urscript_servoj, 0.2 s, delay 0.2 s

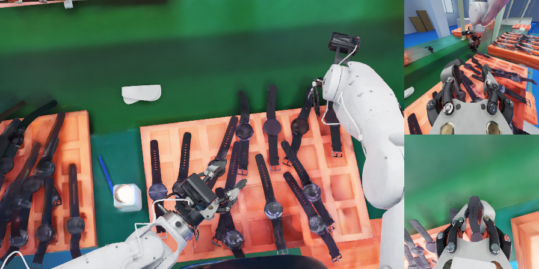R joints 12 -79 -85 -50 92 13 21, 591 -341 41, 34 -14 -93, -34 -94 2, 19. L joints 48 -51 -2 -104 46 21 22, 369 -49 185, 62 -79 -1, -79 -62 -1, 46. Camera 191 37 1280, 24 -2 -97, -10 -99 0
servoj([0.2136, -1.3860, -1.4815, -0.8683, 1.6101, 0.2233, 0.3643]) # right
rq_move(214) # right
servoj([0.8387, -0.8933, -0.0357, -1.8139, 0.7970, 0.3611, 0.3761]) # left
rq_move(158) # left

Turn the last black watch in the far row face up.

servoj([0.1919, -1.3880, -1.4786, -0.8482, 1.6102, 0.2188, 0.3651]) # right
rq_move(255) # right
